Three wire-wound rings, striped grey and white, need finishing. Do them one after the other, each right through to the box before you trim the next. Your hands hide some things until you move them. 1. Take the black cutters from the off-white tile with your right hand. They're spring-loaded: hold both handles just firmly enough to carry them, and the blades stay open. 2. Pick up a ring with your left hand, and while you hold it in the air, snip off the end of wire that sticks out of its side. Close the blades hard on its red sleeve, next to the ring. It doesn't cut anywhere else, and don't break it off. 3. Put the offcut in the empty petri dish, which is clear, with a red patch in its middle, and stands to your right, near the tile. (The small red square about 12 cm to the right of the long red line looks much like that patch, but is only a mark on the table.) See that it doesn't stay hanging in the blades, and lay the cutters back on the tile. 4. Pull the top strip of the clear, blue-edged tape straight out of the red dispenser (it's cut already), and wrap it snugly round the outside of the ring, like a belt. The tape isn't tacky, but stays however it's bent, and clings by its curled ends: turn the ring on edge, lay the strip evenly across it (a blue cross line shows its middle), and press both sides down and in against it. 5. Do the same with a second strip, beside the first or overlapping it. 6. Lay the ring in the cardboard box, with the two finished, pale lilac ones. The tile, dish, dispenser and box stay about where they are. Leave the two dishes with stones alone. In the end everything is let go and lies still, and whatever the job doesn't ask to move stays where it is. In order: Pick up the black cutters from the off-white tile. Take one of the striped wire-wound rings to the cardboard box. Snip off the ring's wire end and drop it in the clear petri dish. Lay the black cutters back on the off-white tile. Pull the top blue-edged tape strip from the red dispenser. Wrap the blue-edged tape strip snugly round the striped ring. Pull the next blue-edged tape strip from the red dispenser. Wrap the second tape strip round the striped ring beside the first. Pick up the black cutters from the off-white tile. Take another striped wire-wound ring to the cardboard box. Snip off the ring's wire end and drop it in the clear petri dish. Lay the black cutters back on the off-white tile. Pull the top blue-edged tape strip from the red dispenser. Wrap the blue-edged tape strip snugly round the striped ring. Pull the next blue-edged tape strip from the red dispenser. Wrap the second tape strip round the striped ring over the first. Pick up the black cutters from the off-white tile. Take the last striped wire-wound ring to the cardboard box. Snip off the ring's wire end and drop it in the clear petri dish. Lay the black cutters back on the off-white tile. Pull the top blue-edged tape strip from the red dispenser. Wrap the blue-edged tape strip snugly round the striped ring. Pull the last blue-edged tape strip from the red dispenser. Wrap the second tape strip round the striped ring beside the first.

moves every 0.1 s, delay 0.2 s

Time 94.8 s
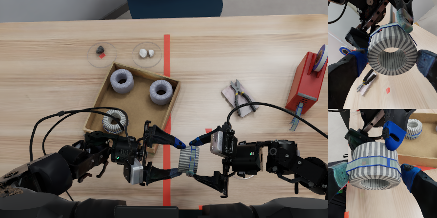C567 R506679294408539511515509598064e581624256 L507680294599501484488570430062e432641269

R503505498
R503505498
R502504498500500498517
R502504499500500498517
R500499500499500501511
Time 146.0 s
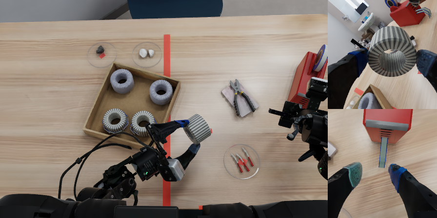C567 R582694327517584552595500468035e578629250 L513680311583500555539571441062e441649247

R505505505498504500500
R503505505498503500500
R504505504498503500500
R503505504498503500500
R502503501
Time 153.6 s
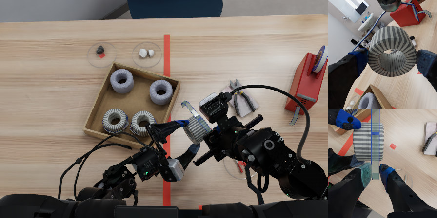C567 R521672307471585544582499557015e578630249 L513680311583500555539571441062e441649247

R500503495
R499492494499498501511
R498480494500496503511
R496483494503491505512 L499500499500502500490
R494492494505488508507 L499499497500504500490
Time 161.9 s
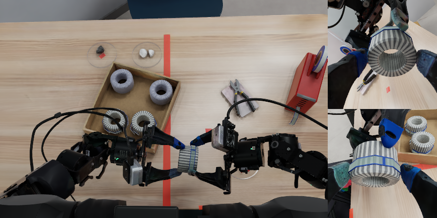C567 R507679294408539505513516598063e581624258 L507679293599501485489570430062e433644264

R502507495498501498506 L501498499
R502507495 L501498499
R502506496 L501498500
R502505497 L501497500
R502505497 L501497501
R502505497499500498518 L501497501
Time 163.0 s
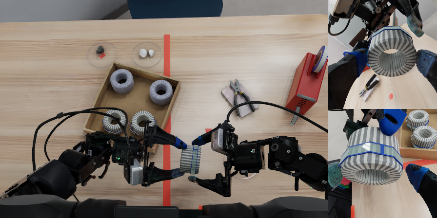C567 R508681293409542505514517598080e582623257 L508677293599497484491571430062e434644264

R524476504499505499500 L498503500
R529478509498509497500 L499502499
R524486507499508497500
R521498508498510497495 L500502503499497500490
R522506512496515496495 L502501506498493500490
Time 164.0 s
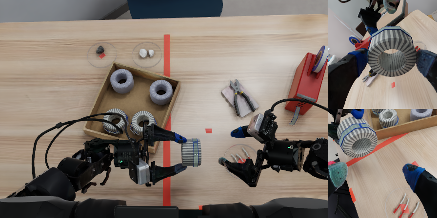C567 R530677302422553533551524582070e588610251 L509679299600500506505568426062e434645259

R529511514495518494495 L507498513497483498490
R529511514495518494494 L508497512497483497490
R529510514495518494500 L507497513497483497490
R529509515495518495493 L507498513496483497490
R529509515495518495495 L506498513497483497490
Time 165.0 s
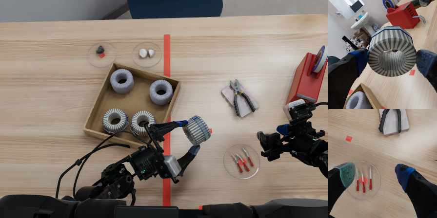C567 R560689314466575557593521529050e588609250 L513680310584501554542560433062e439649248

R526504522497518495500 L500498501
R527504523498518495493e494518500 L501498501
R527504523498519495495e492521500 L501498501
R526507517497519495493 L501498501
R521509511496515496500
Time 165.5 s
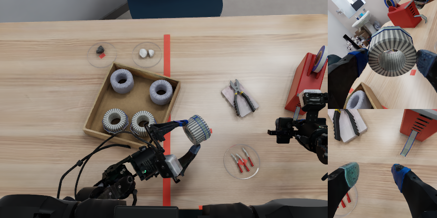C567 R574693323492581558599512496040e586615252 L513680311584501554543561433062e440649248

R515504513498511497500
R511498519500510497500e490518504
R508498518500510498500e489520503
R505501514501510499500
R506505505498508498500
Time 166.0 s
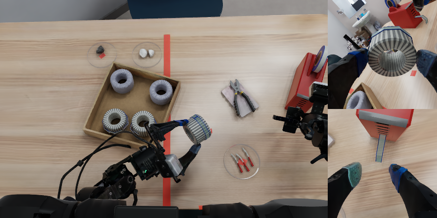C567 R582696328509584553597505475036e583622254 L513680311584500555543560433062e440649248

R504502507499505499500
R503498512501505499495
R503497514501506498495e490512506
R501499514500506498500e488514507
R500497511502505500500
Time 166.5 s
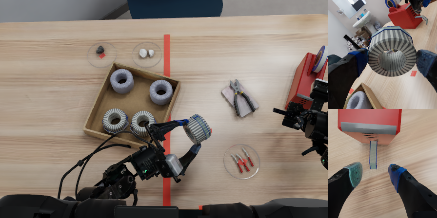C567 R585700328518587546593500464031e579627256 L513680311584500555543560433062e440649248

R501497506
R501494508
R500495506
R501495506
R501495506
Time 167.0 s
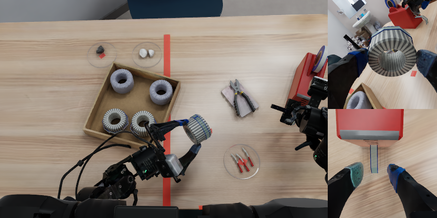C567 R585701329520587545592500460031e577630257 L513680311584500555543560433062e440649248

R500495506
R500496505
R500498503
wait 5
R500505500
R500510501
R498514501
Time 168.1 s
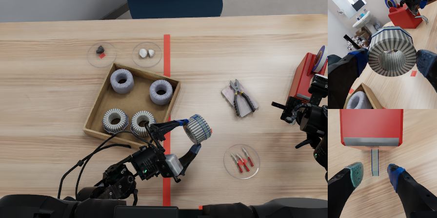C567 R585700330521586547592500460031e576630257 L513680311584500555543560433062e440649248

R498516500
R499512499
R499508499
R499504500499500500476
R498502500499500500476
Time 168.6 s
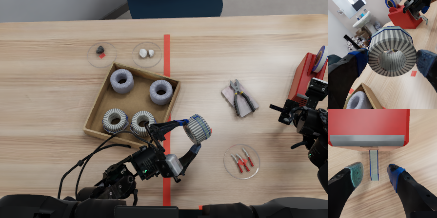C567 R585705331521586547591500459031e574633259 L513680311584500555543560433062e440649248

R498501500499500500488
hold
hold
hold
R498501495
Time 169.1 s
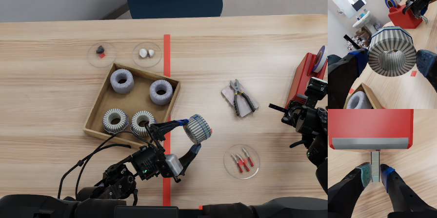C567 R585705331521586547591500459010e574633259 L513680311584500555543560433062e440649248

R496501491
R493502483
R492503475
R489503468
R487503463e505500468
R485504459e503499466
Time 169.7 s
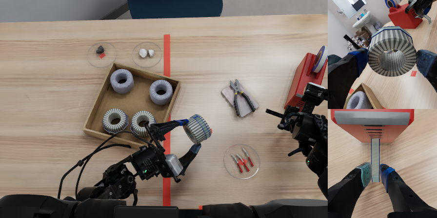C567 R581704325521585547591500459010e575632253 L513680311584500555543560433062e440649248

R484504458
R489505471
R491504472
R489502468
R487502463e499496472
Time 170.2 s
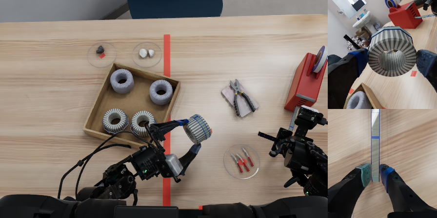C567 R576704312521585548591500459010e577631242 L513680311584500555543560433062e440649248

R488500465e497496473
R488478474499494501500
R486458478498487501500
R481455494499481499500
R472465503498479499500
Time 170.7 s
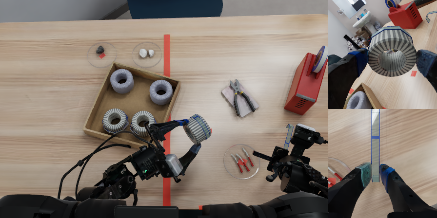C567 R570696300517586549594500466010e579626234 L513680311584500555543560433062e440649248

R467474507497479501500e507490509
R467475511498479501500e504496510
R467471518501479501500
R467471519501479500500
R467472517500479500500
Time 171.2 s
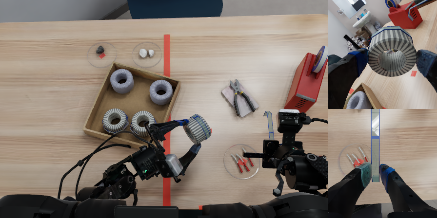C567 R555682304500587549600500501010e585617238 L513680311584500555543560433062e440649248

R467472518500479500500
R468472518501479500500
R467472517501480501500
R470481508501483501500
R474490502501487500500
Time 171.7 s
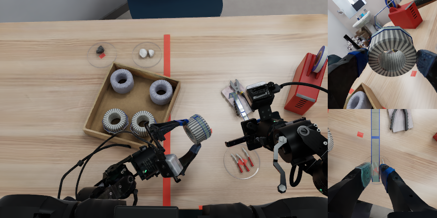C567 R540669312483588544593500536010e584620247 L513680311584500555543560433062e440649248

R479498495499490500500e492513507
R482497496500492501500
R487497497500494501500
R491499498500496500500
R492501496
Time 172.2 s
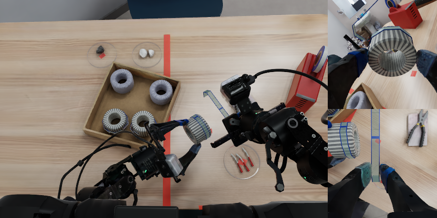C567 R530667312476588541586500550010e581625252 L513680311584500555543560433062e440649248

R492502495500497500500
R492502495500497500500
R492502495500497500500
R493501495
R496500497
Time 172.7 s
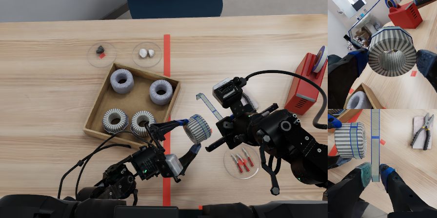C567 R527668310475588540584499554010e580627253 L513680311584500555543560433062e440649248

R498500498
R499500498
hold
hold
hold
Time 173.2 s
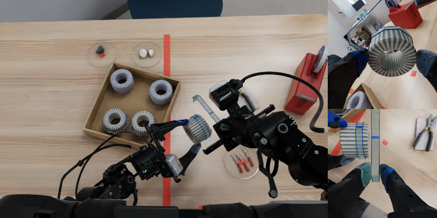C567 R526667310474588540584499555010e580627253 L513680311584500555543560433062e440649248

hold
R493504495500499501500
R487507492
R484511490500499501500
R486516489
R492515491
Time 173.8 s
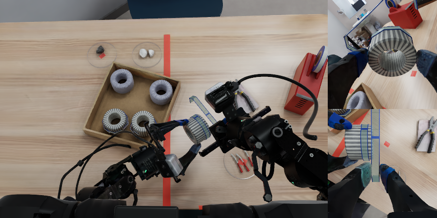C567 R523669309474587542583498555010e579629253 L513680311584500555543560433062e440649248

R496513494
R500508497499501501518
R500505497499500501518
R500503497499500500512
R501502498
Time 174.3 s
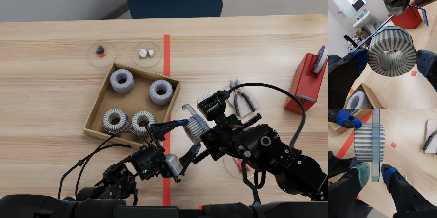C567 R520672307473587542583499556026e577631252 L513680311584500555543560433062e440649248

R500490496500498501511
R498479496501496503511
R496482495504491506512 L499500498500502499490
R494492494506487508507 L499500497500504499490
R495500490505486509509 L498501493500508500490
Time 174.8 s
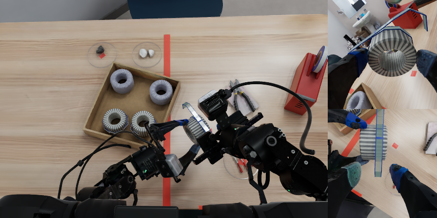C567 R519667307466584542579501561040e579628250 L513679311584499554544560433062e439649248

R494501489504486509506 L496501492500510501490
R496502490505486509509 L494501489500514501490
R495502490505486509507 L494500487500516501490
R496503489504487508509 L493501487500518501490
R495501490504487509506 L493501486500519501490
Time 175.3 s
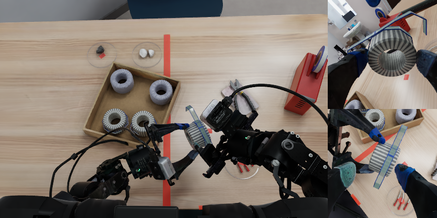C567 R514665302442571539560505580054e584620246 L512679306593499537530560426062e436647252

R496502491505486509509 L492501486500519502490
R497502491505486508507 L492501486500518502490
R499503494502492504500 L494501492500511501490
R498503494501493504506 L494502493500510501490
R496501493503491506506 L494502490500512501490
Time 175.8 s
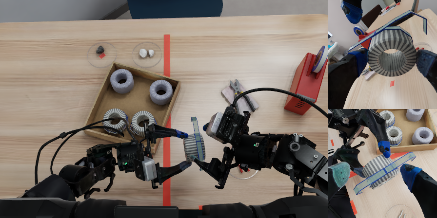C567 R511664299425559530540504591066e586617245 L510678299600499509508560420062e433645259

R496501494503492506500 L494502492500511501490
R496501494503491506506 L495501494500509501490
R495500494503490507506 L496501494500509501490
R496500495503491507500 L496501494500508501490
R497498499504493506500e500500509 L496502496500506501490
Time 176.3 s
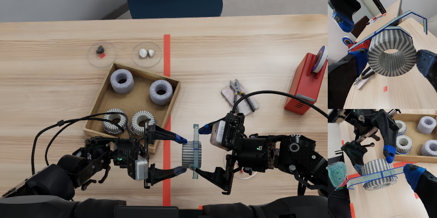C567 R509665294415549519524503597077e585619245 L508678295600499492494560420062e433644263

R497498499504493505500e501498511 L497501496500505501490
R500500500503496502500 L498501498500503501490
R501500502
R501499502
R501499502
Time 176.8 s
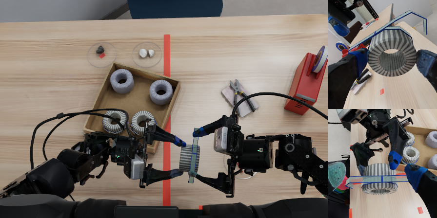C567 R507664293410542513515501599077e585619247 L507678294599499486489560421062e433643265

R501499502
R500499502
R500499502
hold
hold
hold
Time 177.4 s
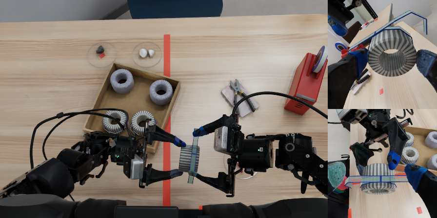C567 R507664293410542514515500599077e584620248 L507678294599500485488560421062e433643265

hold
R502507504494499501500
R503513507488499501500
R501515506491500501500
R500515500
R498514496
R499515496e499500507
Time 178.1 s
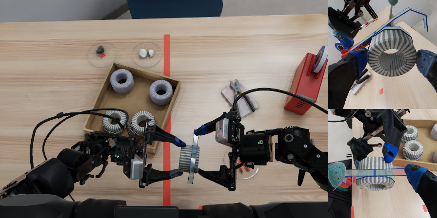C567 R508669295410542509514510598077e583622251 L507678293599500485488560421062e433643265

R499517494e500499508
R501519494
R501514497500500498516 L501498501
R501510499500500498516 L501498501
R500508498500500499496
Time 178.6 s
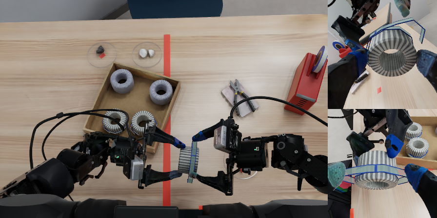C567 R508675294409541509514510598084e583623253 L507679293599501485487559421062e433643265

R499508498499500500490e500498508
R498509497499500501480e500498510
R500509498500499500486
R501507499500500499492
R500507499500500499507
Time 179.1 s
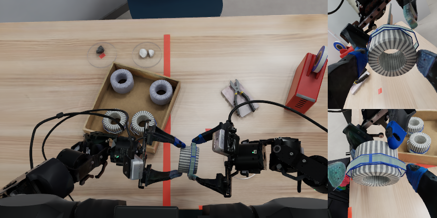C567 R508678294409540509514511598071e582623256 L507679293599501485487559421062e433643265

R500509499500500499507
R499509499499500500505
R499506499499500500484
R499504499500500500484
R499502499500500500490
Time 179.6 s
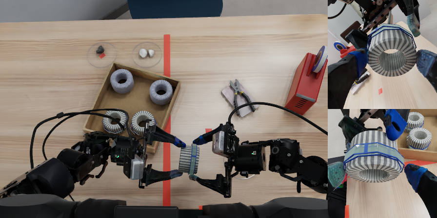C567 R508682294410542509514511598071e581624256 L507679293599500485488560421062e433643265

R499502499500500500494
R499501499500500500494
R499501499500500500494
R499501499500500500504
hold
R499501500500500500514
R499500500500500500514
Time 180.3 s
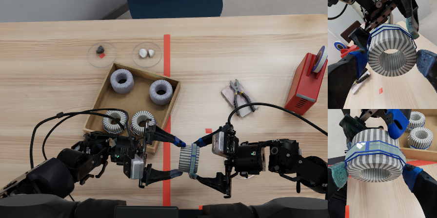C567 R508682294409542509514511598067e581625256 L507679294599500485488560421062e433643265

R499499499500500500509
R500498499
R504493499
R508489499
R515481499
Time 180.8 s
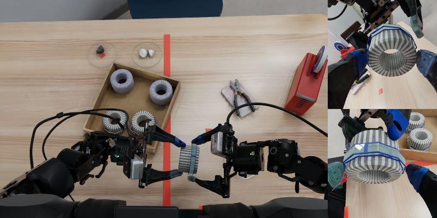C567 R508681294410542509514510599080e582623256 L507678293599500485488560421062e433643265

R518476499
R523477500501504500500 L497501505496496503490
R525480501502507500500 L494501509493492505490
R526487501502510499500 L490501514491488507490
R524494499501510499500 L488503515489487509490
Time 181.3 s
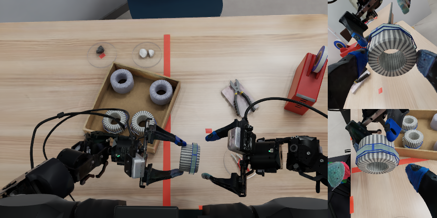C567 R518671295410542515519507598080e586614253 L507678295599502489490556418062e432643264

R523496498501510499505 L489501515489487509490
R524496499501510499505 L489500515489487509490
R524496498501510499500 L489500515489486508490
R524497498501510499500 L488501515489486508490
R523497498500511500500 L488502515489487509490e489493495
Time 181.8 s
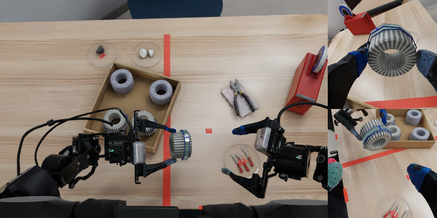C567 R530668296416542533537502593084e589604249 L502680304597519512504538408062e426641259

R523497498500511499500 L489501515489487509490e489492498
R519499497500508499500 L489501514489488509490
R515499497500506500500 L490500515489488509490
R508500497499503500500 L489500516489487509490
R504502497 L489501515490487509490
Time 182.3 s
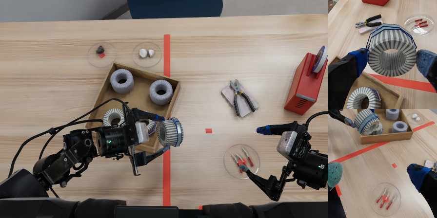C567 R539666297422540547551499586084e590598247 L496681312588539528522520405062e422638257

R501502497 L489501515490487509490e495494506
R501501497 L489500516489486509490e495494510
R501501497 L488500517490487510490
R501502497 L489499518491487509490
R500501498 L489499519490486509490
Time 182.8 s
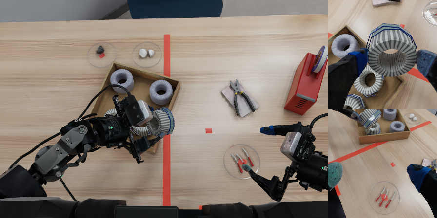C567 R540666297422541548552499586084e590597247 L490683319571560537542506409062e422637259

L491498519490486508490
L491497519490487508490
L490498519490487508490
L489499520490486509490
L488500519490485509490
